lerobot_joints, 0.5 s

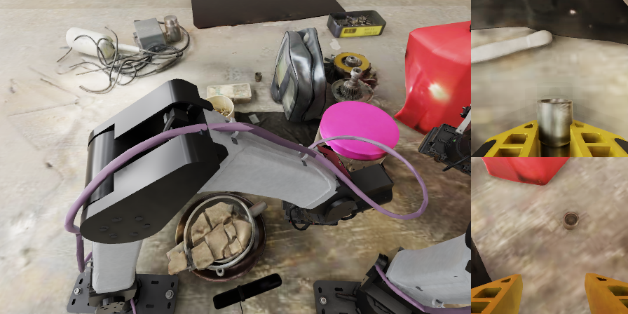R joints -38 79 44 -18 -5 -2, 286 -432 88, 53 -30 -80, -54 -84 -4, 49. L joints -73 114 75 -43 -24 -69, 180 -118 24, 43 -1 -90, -4 -100 -1, 20. Camera -82 3 548, 60 4 -80, 4 -100 -2
{"right_j1.pos": -37.5, "right_j2.pos": 79.4, "right_j3.pos": 44.4, "right_j4.pos": -17.9, "right_j5.pos": -4.7, "right_j6.pos": -2.3, "right_grip.pos": 52, "left_j1.pos": -72.6, "left_j2.pos": 113.5, "left_j3.pos": 74.5, "left_j4.pos": -42.6, "left_j5.pos": -24.2, "left_j6.pos": -68.5, "left_grip.pos": 21}

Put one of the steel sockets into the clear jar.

{"right_j1.pos": -38.1, "right_j2.pos": 86.1, "right_j3.pos": 41.4, "right_j4.pos": -3.7, "right_j5.pos": -1.6, "right_j6.pos": -0.6, "right_grip.pos": 57, "left_j1.pos": -72.5, "left_j2.pos": 115.4, "left_j3.pos": 74.6, "left_j4.pos": -38.7, "left_j5.pos": -27.2, "left_j6.pos": -68.4, "left_grip.pos": 0}
